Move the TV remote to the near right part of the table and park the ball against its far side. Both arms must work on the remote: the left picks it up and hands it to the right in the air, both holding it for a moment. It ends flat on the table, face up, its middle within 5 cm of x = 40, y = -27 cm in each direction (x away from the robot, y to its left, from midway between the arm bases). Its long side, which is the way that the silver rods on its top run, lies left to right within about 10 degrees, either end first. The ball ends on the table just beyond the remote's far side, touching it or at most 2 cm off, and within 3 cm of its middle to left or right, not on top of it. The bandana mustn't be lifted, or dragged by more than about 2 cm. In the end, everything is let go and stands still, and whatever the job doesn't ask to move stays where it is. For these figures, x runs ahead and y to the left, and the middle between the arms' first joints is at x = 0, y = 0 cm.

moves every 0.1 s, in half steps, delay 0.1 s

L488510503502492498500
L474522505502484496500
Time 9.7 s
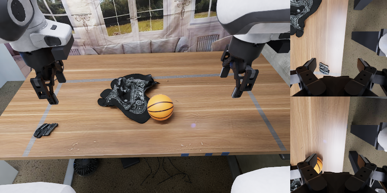C545 R561594353498600497507497400085e570507237 L436593347501600499509499400085e445507230

L453542510504472494500
L435560511504464492500
L448558507502470492500
L446562507502466492500
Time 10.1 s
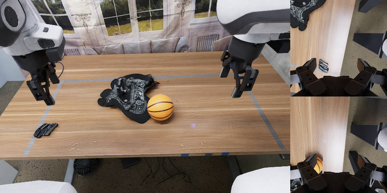C545 R561594353498600497507497400085e570507237 L429596349502600502521501402085e446506232

L445564509504462492500
L456554508504468492500
L450560508504466490500
L445564509504462490500
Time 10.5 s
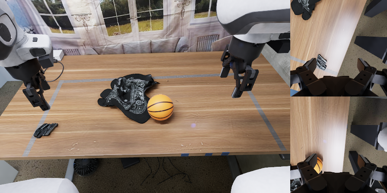C545 R561594353498600497507497400085e570507237 L421603350504600505536503407085e446504237

L454556508504466490500
L449562510504464490500
L443566511504460490500
L453556510504466492500
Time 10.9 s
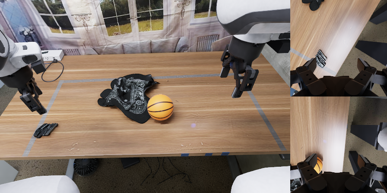C545 R561594353498600497507497400085e570507237 L412610352507599509552504414085e445502243

L447562509502466492500
L445566511504462490500
L453558510504466492500
L449568510502466492500
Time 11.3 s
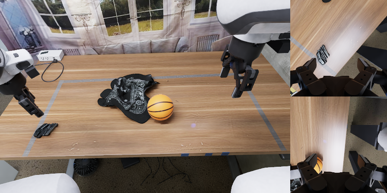C545 R561594353498600497507497400085e570507237 L404618354509599513565504425085e442500251

L445574511502464492500
L449568512502466492500
L447576513502466492500
L447582517502468492500
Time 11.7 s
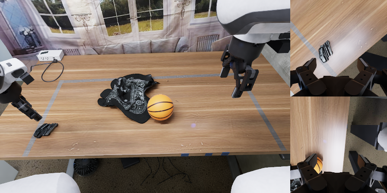C545 R561594353498600497507497400085e570507237 L397626355510598517577503437085e438499260

L447584523502468492500
L453594526502474494500
L459600528500478496500
L465600528500482498500
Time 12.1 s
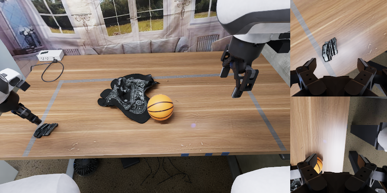C545 R561594353498600497507497400085e570507237 L390637357511597521587501451085e434500273

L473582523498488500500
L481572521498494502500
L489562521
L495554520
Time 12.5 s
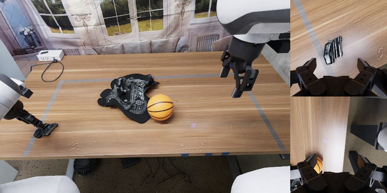C545 R561594353498600497507497400085e570507237 L387648359511597522591500458085e431503287

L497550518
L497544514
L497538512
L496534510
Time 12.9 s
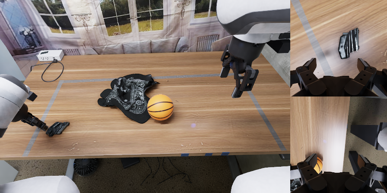C545 R561594353498600497507497400085e570507237 L387654361511597522591500458085e430506294

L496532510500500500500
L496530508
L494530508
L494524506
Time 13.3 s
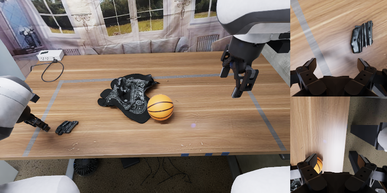C545 R561594353498600497507497400085e570507237 L388657362511597522591499458085e429508298

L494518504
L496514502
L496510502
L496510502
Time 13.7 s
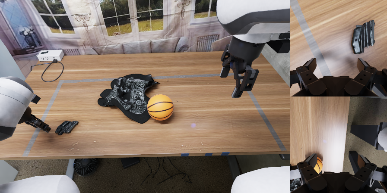C545 R561594353498600497507497400085e570507237 L387658362511597522591499458085e428509300

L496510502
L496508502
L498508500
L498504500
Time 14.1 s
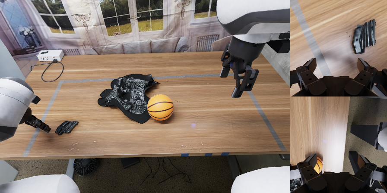C545 R561594353498600497507497400085e570507237 L387659362511597522591500458085e428509300

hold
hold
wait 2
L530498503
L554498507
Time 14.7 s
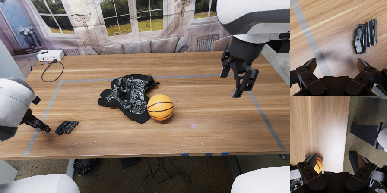C545 R561594353498600497507497400085e570507237 L387660363510597522591500458085e428509301

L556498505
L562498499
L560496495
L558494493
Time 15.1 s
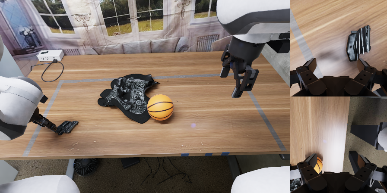C545 R561594353498600497507497400085e570507237 L393660365511597522590500456085e430509302

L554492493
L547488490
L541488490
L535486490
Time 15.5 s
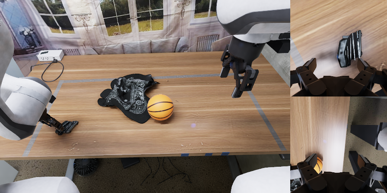C545 R561594353498600497507497400085e570507237 L400661366511597522590500456085e432509302

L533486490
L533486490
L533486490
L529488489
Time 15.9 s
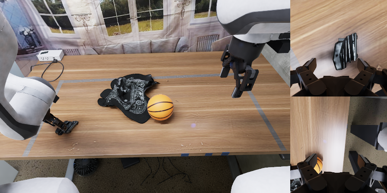C545 R561594353498600497507497400085e570507237 L403661366511597522590500456085e433509302

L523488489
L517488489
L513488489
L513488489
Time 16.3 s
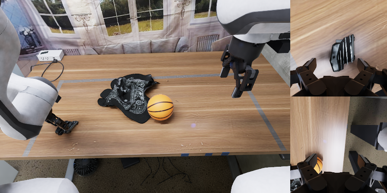C545 R561594353498600497507497400085e570507237 L404661366511597522590500456085e433509302

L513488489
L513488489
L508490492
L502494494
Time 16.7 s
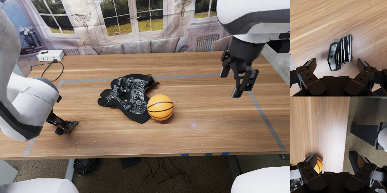C545 R561594353498600497507497400085e570507237 L406660365511597522591500458085e434508300

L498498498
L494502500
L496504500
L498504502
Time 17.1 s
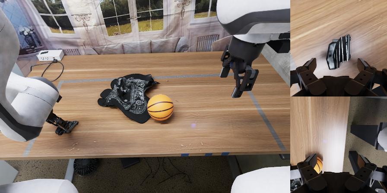C545 R561594353498600497507497400085e570507237 L406659365510597522591500458085e434507299

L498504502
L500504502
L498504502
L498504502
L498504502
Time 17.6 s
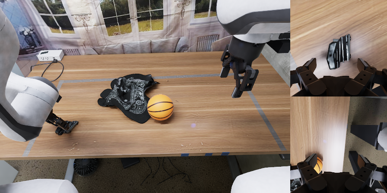C545 R561594353498600497507497400085e570507237 L406659365510597522591500458085e434507299

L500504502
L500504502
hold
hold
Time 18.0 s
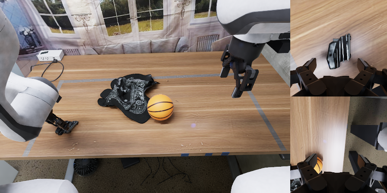C545 R561594353498600497507497400085e570507237 L406659364510597522591500458085e434507299

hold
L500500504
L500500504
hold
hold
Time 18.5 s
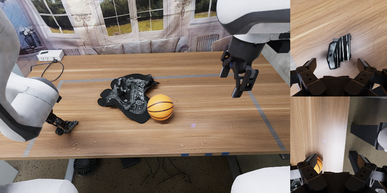C545 R561594353498600497507497400085e570507237 L406659365510597522591500458085e434508300

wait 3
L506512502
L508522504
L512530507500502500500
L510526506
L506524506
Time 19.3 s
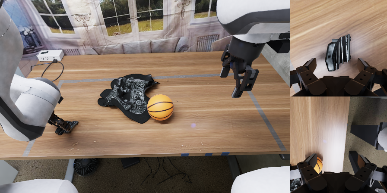C545 R561594353498600497507497400085e570507237 L407662365511597521591499458085e434509302

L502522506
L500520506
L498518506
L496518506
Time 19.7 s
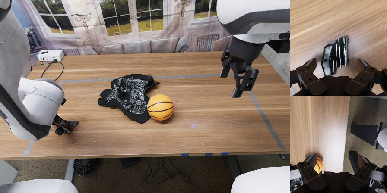C545 R561594353498600497507497400085e570507237 L409665366512597521590498457085e434511305

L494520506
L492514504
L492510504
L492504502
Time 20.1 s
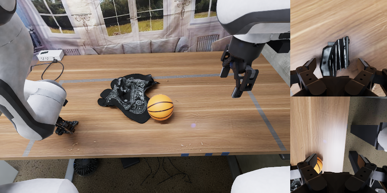C545 R561594353498600497507497400085e570507237 L409667366512597521590498457085e433512308

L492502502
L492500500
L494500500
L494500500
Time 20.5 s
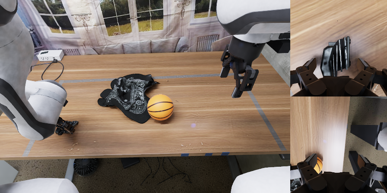C545 R561594353498600497507497400085e570507237 L409668366512597521590499457085e433513308

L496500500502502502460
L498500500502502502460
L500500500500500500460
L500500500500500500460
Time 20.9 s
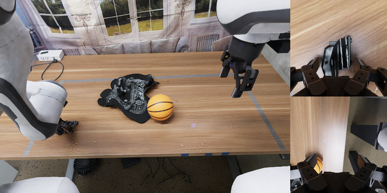C545 R561594353498600497507497400085e570507237 L408668366510597522590500456068e433513308

L500500500500500500460
L502500500500500500460
L502500500500500500460
L502500500500500500460
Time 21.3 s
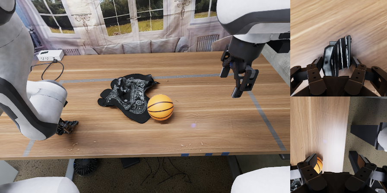C545 R561594353498600497507497400085e570507237 L408667366510597522590500456060e433513308

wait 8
L500472500500504500490
L500444500500508500490
L502414498500512500490
L506390492500512498490
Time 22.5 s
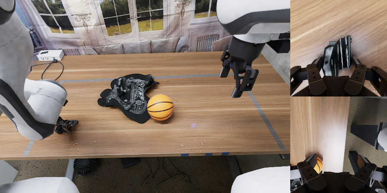C545 R561594353498600497507497400085e570507237 L407666368509597521589502454060e433512306

L517376485500512494490
L521398477500508492490
R492504504500500502500 L537404472500512492490
R484508505500500506500 L552408471498516494490
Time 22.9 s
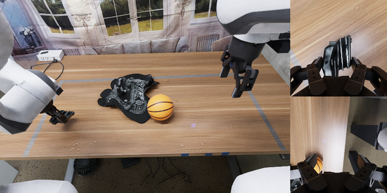C545 R561594353498600497507497400085e570507237 L406652370510597521585503448060e435506295

R476512509500500508500 L562406471496522494490
R476512509500500508500 L551424475498516494490
R463520512499500512500 L563434473498518494490
R453526516499500514500 L575446472498522496490
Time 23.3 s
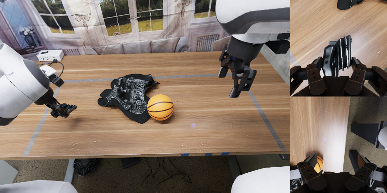C545 R559595353496600497507497400085e570507238 L412641370513597521580502439060e437502283

R445532519499500518500 L593452473496526496490
R455528516499500514500 L577462476496520498490
R453532516499500516500 L581470476496520498490
R447534517499500518500 L585478476496522498490
